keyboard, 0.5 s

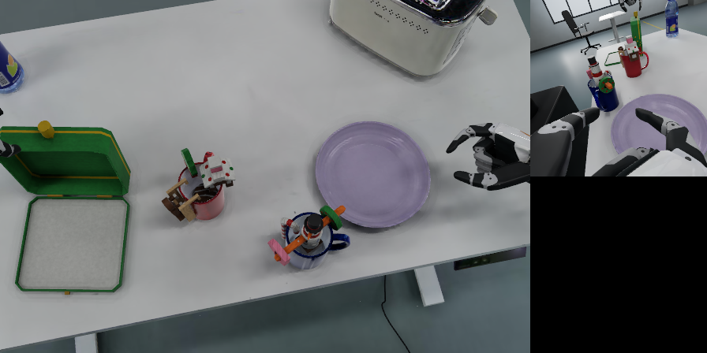R 281 777 335, -98 17 -12, -8 25 97, 39, tips -8 101 205, -9 163 210, -16 119 145, -37 124 145, -55 128 144. L -379 732 365, 48 88 -2, -46 27 85, 74, tips -16 99 185, -14 197 188, 1 134 131, 21 141 129, 39 150 128. Camera 948, 0 93 37, 100 0 0

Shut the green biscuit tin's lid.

R> z6 L> a5 f8 w8 e3 j5 z7
